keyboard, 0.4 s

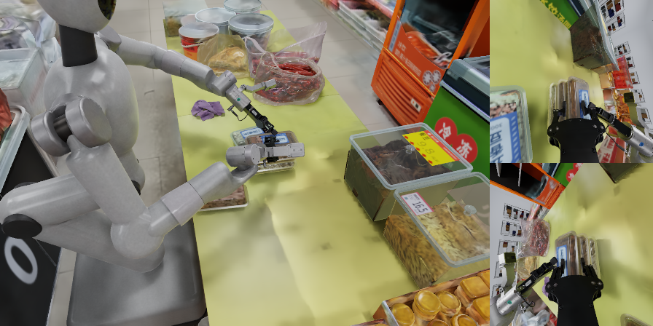R 112 764 864, 46 52 72, 13 76 -63, 40. L 102 763 950, 71 52 -48, 13 -76 -64, 38. Camera 887, 0 70 72, 100 0 0

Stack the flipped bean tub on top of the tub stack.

R> d1 r1 s4 z15 L> r1 w4 z12
